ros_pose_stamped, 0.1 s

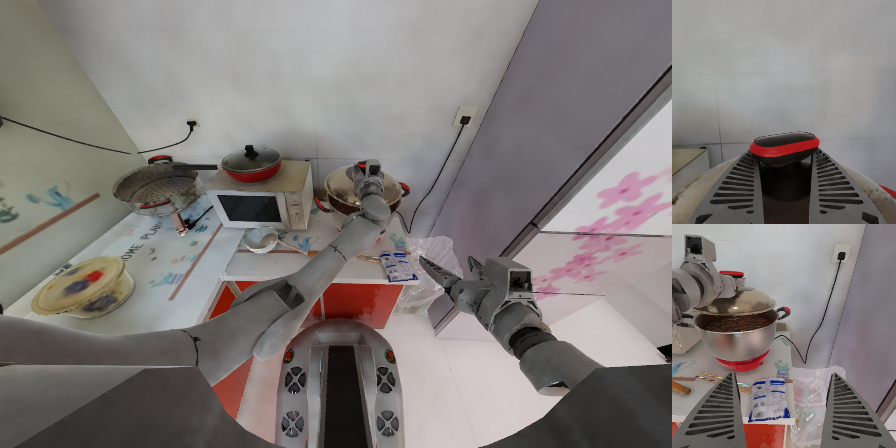R 211 -277 274, 92 -4 -39, -3 -100 3, 119. L 617 -99 348, 100 -4 -3, -4 -100 -3, 68. Base. Camera -102 24 684, 75 -1 -67, 0 -100 1
right_pose: {position: {x: 0.2114, y: -0.2771, z: 0.2738}, orientation: {x: 0.834, y: -0.002, z: 0.551, w: 0.022}}
right_gripper: {position: 0.1190}
left_pose: {position: {x: 0.6172, y: -0.0986, z: 0.3483}, orientation: {x: 0.718, y: -0.026, z: 0.696, w: 0.004}}
left_gripper: {position: 0.0684}
base: {forward: 0.0000, left: 0.0000, turn_left: 0.000}

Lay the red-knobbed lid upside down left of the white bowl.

right_pose: {position: {x: 0.2113, y: -0.2771, z: 0.2738}, orientation: {x: 0.834, y: -0.003, z: 0.551, w: 0.022}}
left_pose: {position: {x: 0.5899, y: -0.0781, z: 0.3710}, orientation: {x: 0.709, y: -0.071, z: 0.701, w: 0.002}}
left_gripper: {position: 0.0648}
base: {forward: -0.0001, left: 0.0002, turn_left: 0.000}
